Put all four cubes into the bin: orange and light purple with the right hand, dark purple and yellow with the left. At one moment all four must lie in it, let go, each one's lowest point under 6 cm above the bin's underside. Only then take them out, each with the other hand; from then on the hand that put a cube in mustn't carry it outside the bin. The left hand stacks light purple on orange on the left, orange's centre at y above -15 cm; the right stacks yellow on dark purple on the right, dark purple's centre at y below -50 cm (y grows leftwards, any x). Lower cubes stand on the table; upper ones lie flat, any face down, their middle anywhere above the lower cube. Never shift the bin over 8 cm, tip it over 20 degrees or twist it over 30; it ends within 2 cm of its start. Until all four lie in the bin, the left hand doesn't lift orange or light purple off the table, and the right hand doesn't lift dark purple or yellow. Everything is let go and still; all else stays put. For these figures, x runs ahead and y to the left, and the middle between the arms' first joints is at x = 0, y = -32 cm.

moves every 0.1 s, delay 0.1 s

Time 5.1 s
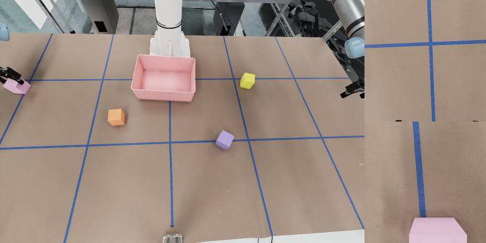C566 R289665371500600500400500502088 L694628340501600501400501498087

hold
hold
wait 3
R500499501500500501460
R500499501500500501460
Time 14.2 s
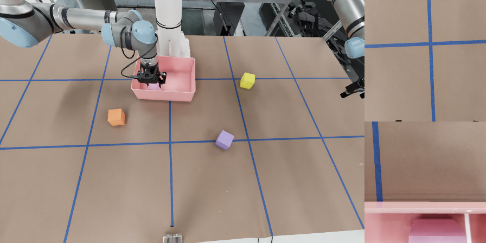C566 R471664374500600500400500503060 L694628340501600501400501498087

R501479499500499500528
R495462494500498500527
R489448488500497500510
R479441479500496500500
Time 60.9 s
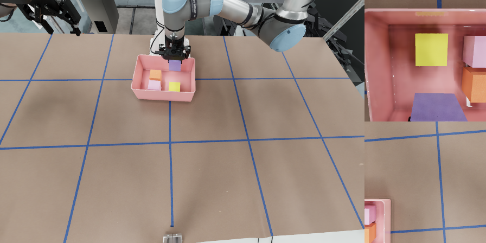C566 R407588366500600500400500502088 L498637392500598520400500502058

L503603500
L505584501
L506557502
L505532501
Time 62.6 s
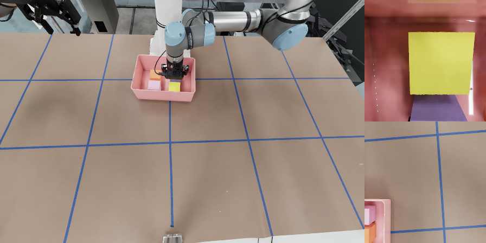C566 R407588366500600500400500502088 L499664392501598521400500502058

L489460500502500500529
L478445499503500501516
L467444498505500501500
L459446498506500501500
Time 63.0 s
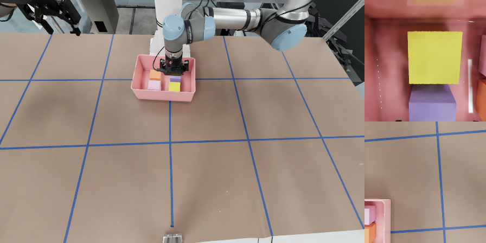C566 R407588366500600500400500502088 L496655393501597522400500502087

L466461498504500500500
L475474499503500500500
L486486499
L492493499
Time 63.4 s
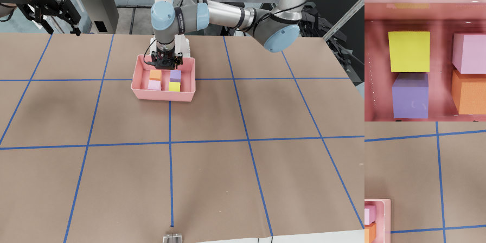C566 R407588366500600500400500502088 L488646393501597526400500502087

L496497499
L497499499
L498499499
L499500499
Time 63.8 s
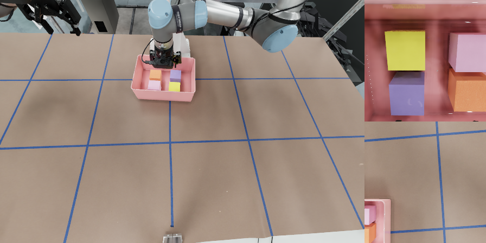C566 R407588366500600500400500502088 L487645393501596526400500502087

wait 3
L490508499
L467524499503500500500
L445539499505500500500
L439542500506500500500
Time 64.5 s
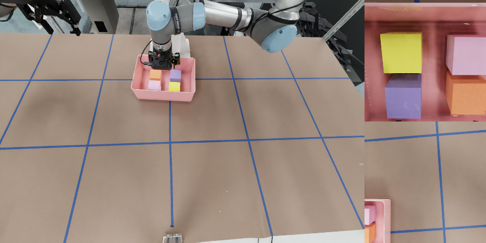C566 R407588366500600500400500502088 L484647392501596527400500502087

L451533501505500500500
L467522502
L482512502
L491506502
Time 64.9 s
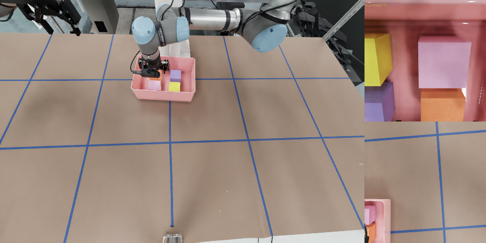C566 R407588366500600500400500502088 L472655391501595531400500502087

L496503502
L498501502
L499500502
hold
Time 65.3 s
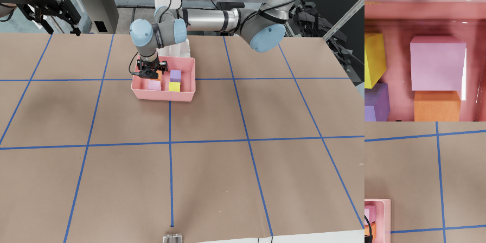C566 R407588366500600500400500502088 L471656391501595531400500502087

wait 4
L500503499
L500507497
L500510496
L500512496
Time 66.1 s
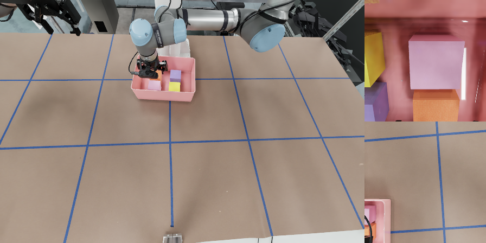C566 R407588366500600500400500502088 L471657392501595531400500502087

L499512495
L499511495
L499509495499501500500
L499508495
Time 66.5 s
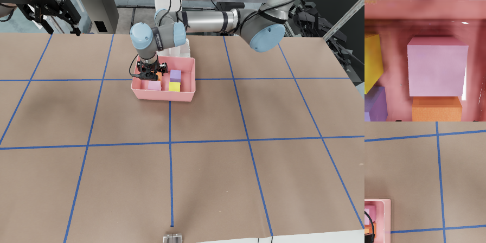C566 R407588366500600500400500502088 L470660391501595531400500502087

L499507495
L499507496
L499506496
L499506497
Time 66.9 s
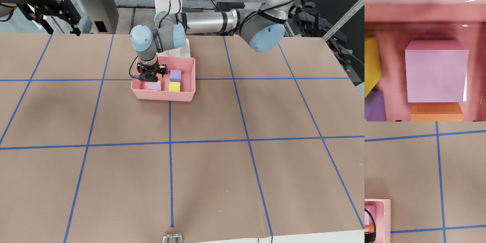C566 R407588366500600500400500502088 L470661390501595531400500503087

L499505497
L500505497
L500505497
L500505497
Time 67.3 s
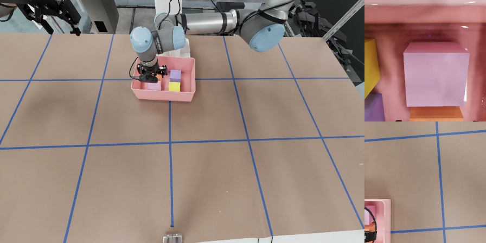C566 R407588366500600500400500502088 L470662390501595531400500503087

L500505497
L500505496
L499504496
L499504496
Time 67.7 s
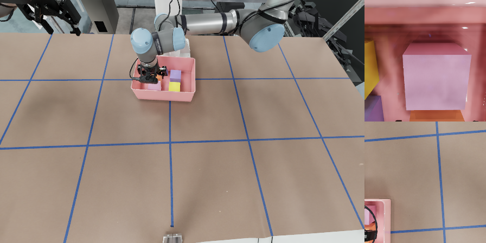C566 R407588366500600500400500502088 L470663390501595531400500503087

L499504496
L499504496
L500504496
L500503497
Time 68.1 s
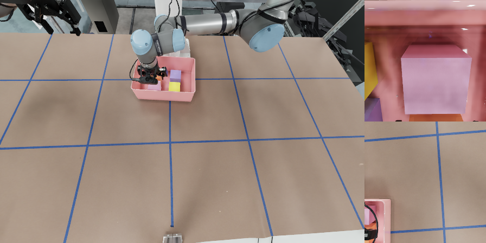C566 R407588366500600500400500502088 L470664389501595531400500503087

L500502497
L500501498
L500501498
hold
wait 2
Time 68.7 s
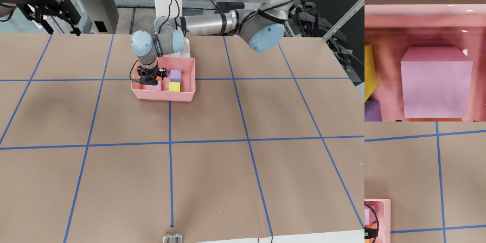C566 R407588366500600500400500502088 L470665389501595531400500503087

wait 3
L500489500
L500479500
L500465500
L500454500
L500461501
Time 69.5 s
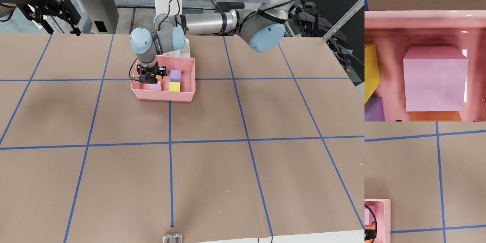C566 R407588366500600500400500502088 L470661389501595531400500503087

L500471501
L500483501
L500491500
L500496500
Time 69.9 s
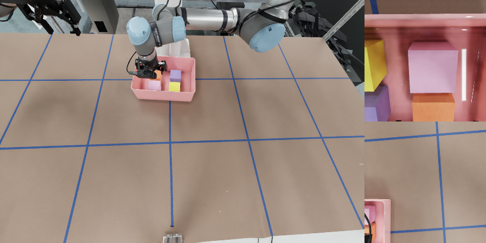C566 R407588366500600500400500502088 L470653389501595531400500503087

L500498500
hold
hold
hold
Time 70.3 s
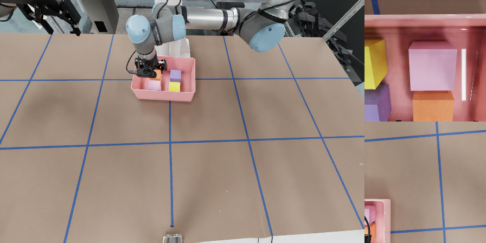C566 R407588366500600500400500502088 L470652389501595531400500503087

hold
L500507501
L500511502
L500515502
L501517503
L502518504
L503518504
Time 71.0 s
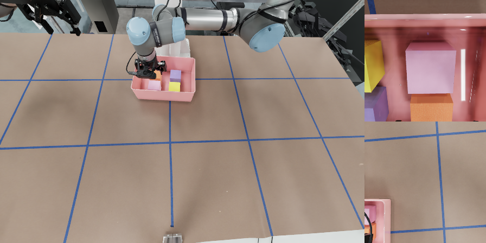C566 R407588366500600500400500502088 L469654389500595530400499503087

L503517504
L502516503
L502514503
L502513503
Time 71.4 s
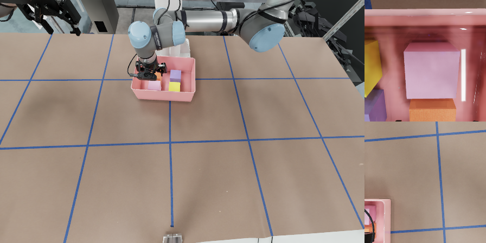C566 R407588366500600500400500502088 L469658389500595530400499503087

L502512503
L503511503
L503510503
L503510503
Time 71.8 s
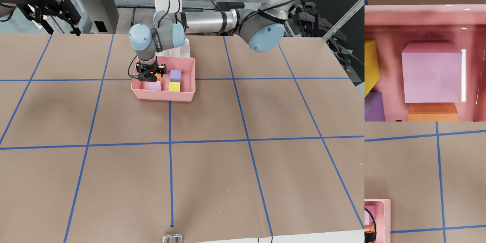C566 R407588366500600500400500502088 L469660390500595530400499503087

L503509502
L502509502
L502508502
L502508502
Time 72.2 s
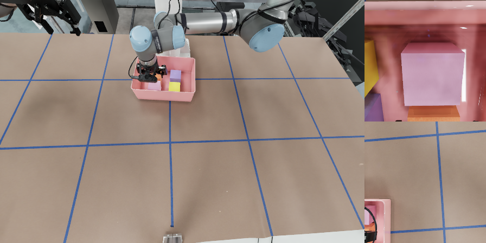C566 R407588366500600500400500502088 L469662390500595530400499503087

L502507502
L502507502
L503507502
L503507502
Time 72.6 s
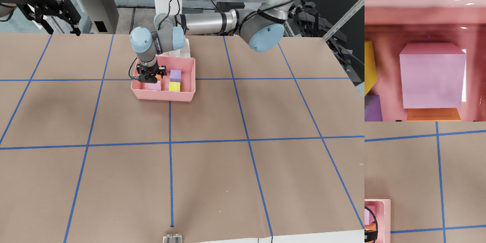C566 R407588366500600500400500502088 L469663390500595530400499503087

L503507503
L503507503
L502507503
L502507502
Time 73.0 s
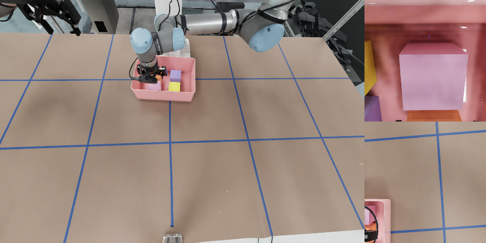C566 R407588366500600500400500502088 L469664390500595530400499503087

L502507502
L502506502
L502505502
L502504502
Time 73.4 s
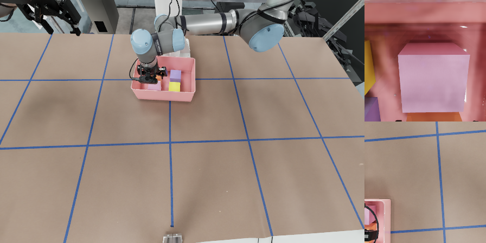C566 R407588366500600500400500502088 L469665390501595530400500503087

L503503502
L503503501
L502502501
hold
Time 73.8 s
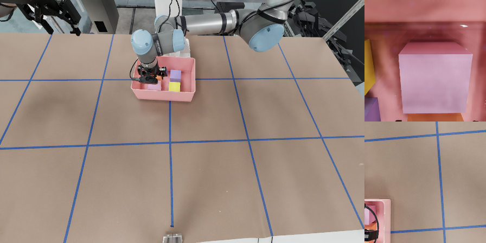C566 R407588366500600500400500502088 L470665391501595531400500503087

hold
hold
hold
L500499500500500500460
L500499500500500500460
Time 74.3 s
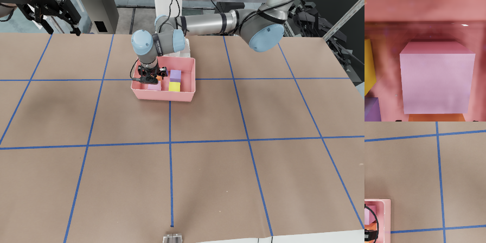C566 R407588366500600500400500502088 L470666391501595531400500503087

L500499500500500500460
hold
L499499500500500500460
L499499500500500500460
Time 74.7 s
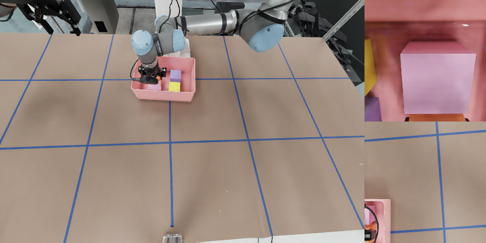C566 R407588366500600500400500502088 L470666391501595531400500503062

L499488500500500500460
L499476500500500500460
L499454499500500500460
L499434499
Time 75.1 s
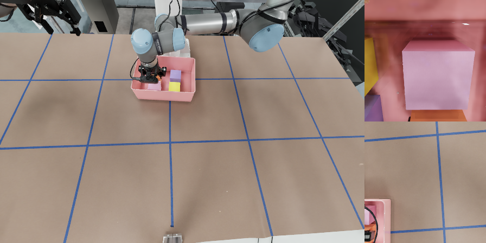C566 R407588366500600500400500502088 L470663391502595531400501503058

L508422493
L517416489
L532419482
L544423477
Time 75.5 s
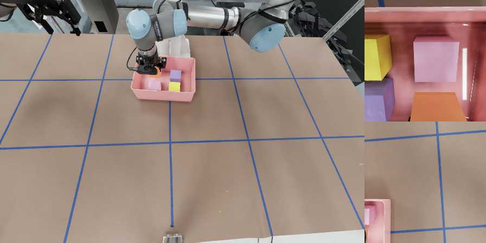C566 R407588366500600500400500502088 L472647390502595531400501503058

L538444481
L546449478
L550451476
L558448472
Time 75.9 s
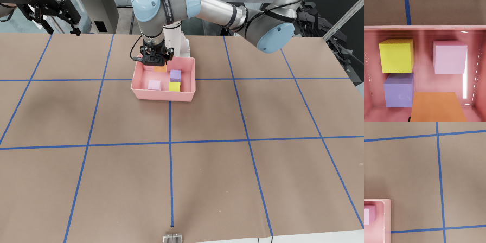C566 R407588366500600500400500502088 L481631385501595531400500503058

L564446469
L551458475
L552458474
L555457473
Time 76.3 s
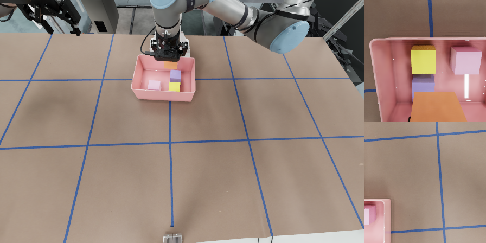C566 R407588366500600500400500502088 L495619378501595531400500503058

L561453470
L566449467
L552460475
L554459474
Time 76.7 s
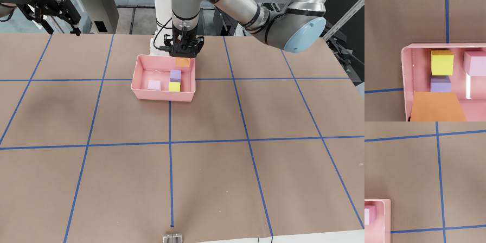C566 R407588366500600500400500502088 L509608372501595531400500503058

L556458473501499500490
L557458472
L556459472
L542469479
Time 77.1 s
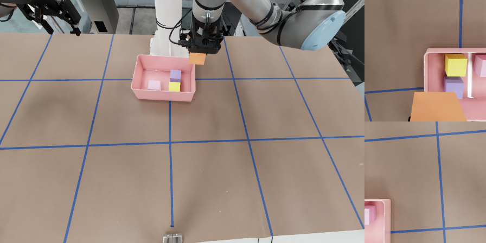C566 R407588366500600500400500502088 L522598365501595531400501503058

L528480486
L516489492
L508494496
L504497498
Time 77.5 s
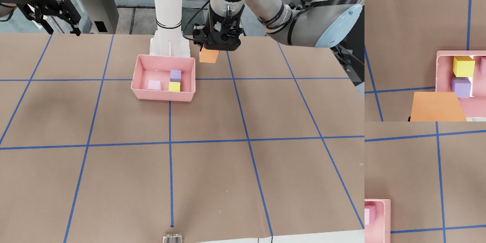C566 R407588366500600500400500502088 L530592361501595532400500503058

L503499499
L502499499
hold
hold
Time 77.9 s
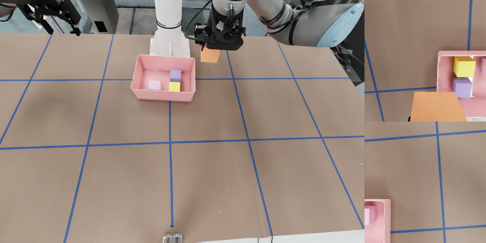C566 R407588366500600500400500502088 L531591361501595532400500502058

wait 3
L499505498
L499518493
L500537486
L503561479
L508585474
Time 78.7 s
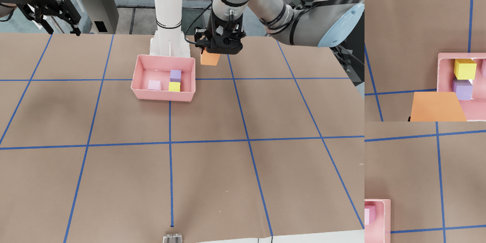C566 R407588366500600500400500502088 L531595359501595531400500502058

L515606471
L524622472
L522598480
L529604485
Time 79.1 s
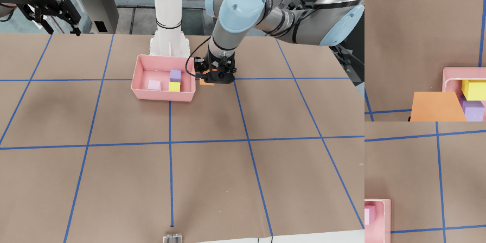C566 R407588366500600500400500502088 L534618352501595531400500502058

L537606490
L544611495
L548609499
L547595503
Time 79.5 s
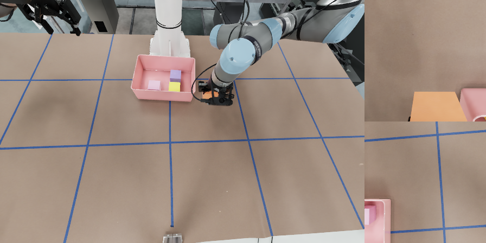C566 R407588366500600500400500502088 L542643349501595531400500502058

L538573505
L526548504
L516529503
L508515502
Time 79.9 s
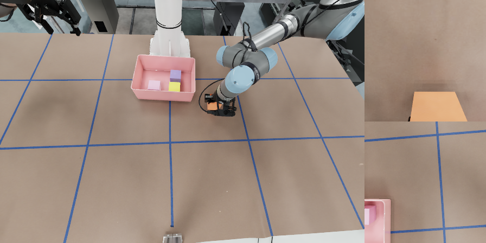C566 R407588366500600500400500502088 L551662349501595531400500502058

L504508502
L502504502
L501502501
L500502501
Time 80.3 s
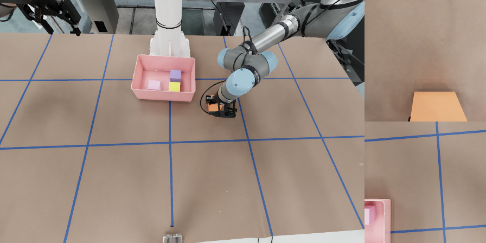C566 R407588366500600500400500502088 L553664350501595531400500502058

hold
hold
hold
hold
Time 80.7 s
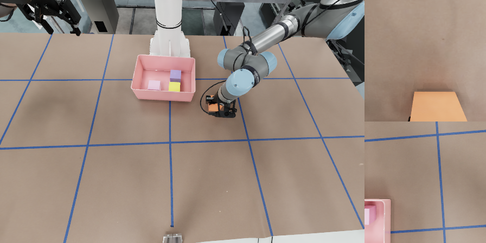C566 R407588366500600500400500502088 L553665350501595532400500502058

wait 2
L499499500499500501529
L499499500499500501529
L499488500499500501529
L500477500500500500529
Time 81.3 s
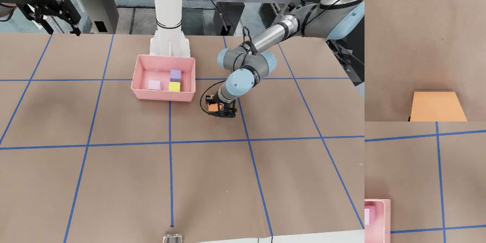C566 R407588366500600500400500502088 L553664350501595531400500502058

L492459503499500500529
L483443505498500500516
L468435509496500500500
L456432513495500500500
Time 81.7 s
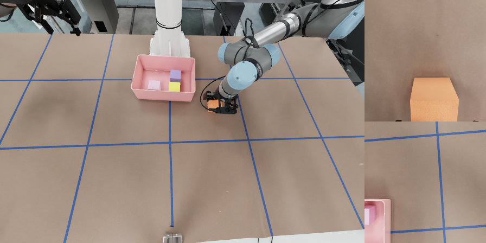C566 R407588366500600500400500502088 L551657351501595530400500502087

L446434516494500500500
L439437519494500500500
L435440521494500500500
L432443521494500500500
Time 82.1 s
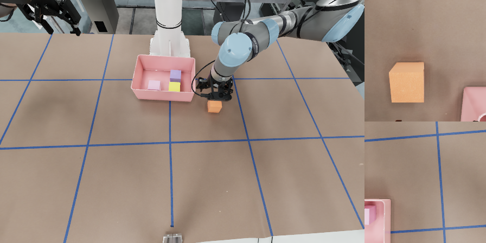C566 R407588366500600500400500502088 L539641354501597526400500502087

L435448520494500501500
L439454519495500501500
L456466514496500501500
L471478510
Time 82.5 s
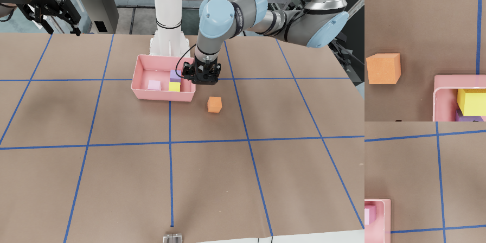C566 R407588366500600500400500502088 L523628359500598521400500502087

L484487506
L492494503
L496497501
L498498501
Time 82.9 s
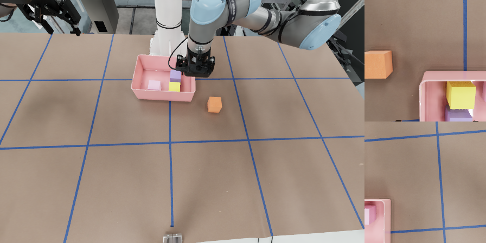C566 R407588366500600500400500502088 L518624361500598520400499502087

L498499500
hold
hold
hold
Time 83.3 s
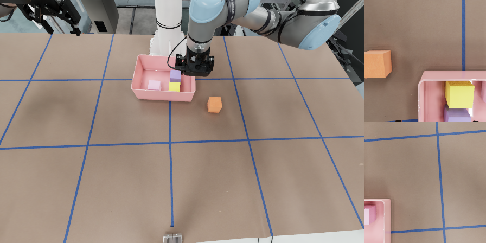C566 R407588366500600500400500502088 L517624361500598519400499502087

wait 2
L491509500500501499500
L465529502498501499500
L428556509496501498500
L392580520494501499500
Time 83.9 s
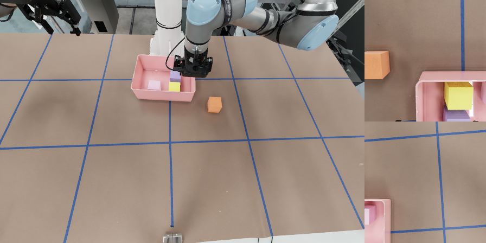C566 R407588366500600500400500502088 L515626361501598519400500503087

L405569520495500499500
L391576533494500500500
L420555527495500501500
L416556535495499501500
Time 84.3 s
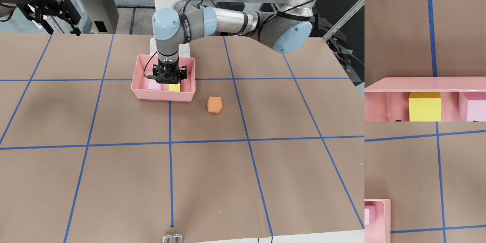C566 R407588366500600500400500502088 L491644365502599515400501503087

L429546533496499502500
L447533526497499501500
L466521518
L481511510
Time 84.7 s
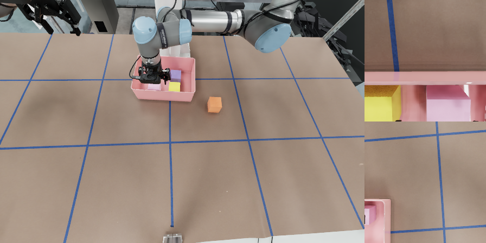C566 R407588366500600500400500502088 L474656373501599511400501503087

L491505505
L495502502
L497500501
hold
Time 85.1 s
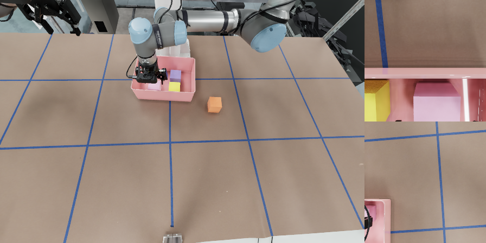C566 R407588366500600500400500502088 L471658374501599511400500502087

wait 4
L501503499
L501506498
L501509498
L501511497
